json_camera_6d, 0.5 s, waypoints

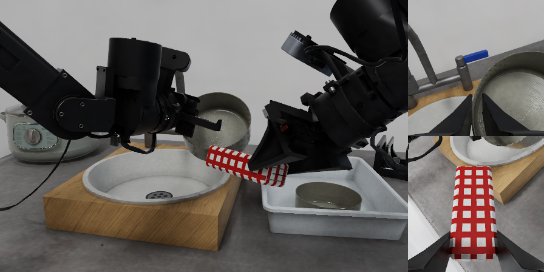R 75 35 393, -61 53 59, 76 18 63, 42. L -24 -43 580, 40 -9 91, 88 31 -35, 9. Camera 311, 0 -97 -26
{"right": {"position": [0.075, 0.035, 0.393], "rotation": [-0.223, -0.828, 0.515, 0.758, 0.184, 0.625], "gripper": 0.042}, "left": {"position": [-0.024, -0.043, 0.580], "rotation": [0.250, -0.947, -0.201, 0.884, 0.308, -0.352], "gripper": 0.009}}

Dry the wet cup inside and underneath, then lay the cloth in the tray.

{"right": {"position": [0.101, -0.034, 0.379], "rotation": [0.266, -0.512, 0.816, 0.797, 0.594, 0.113], "gripper": 0.000}, "left": {"position": [-0.020, -0.035, 0.577], "rotation": [0.217, -0.952, -0.215, 0.890, 0.283, -0.358], "gripper": 0.000}}
